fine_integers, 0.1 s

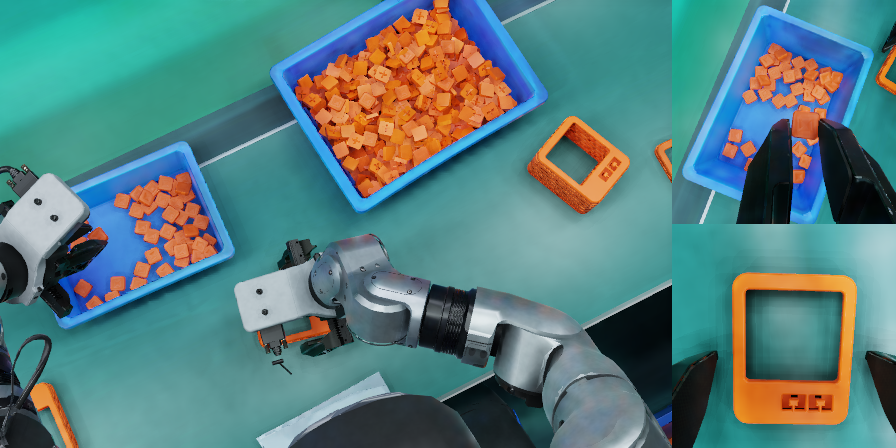R 238 3 15, 5 36 -93, 99 -17 -1, 81. L 362 157 143, 18 -58 -79, -94 -35 5, 15. Camera 115 14 1029, 18 -8 -98, -41 -91 0
23772,321,1481,-21920,-18420,-4076,8089,36180,15697,14294,21865,-14880,6969,1550

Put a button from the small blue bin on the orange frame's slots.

23607,220,1384,-21974,-18439,-4083,8180,36180,15700,14295,21866,-14880,6970,20
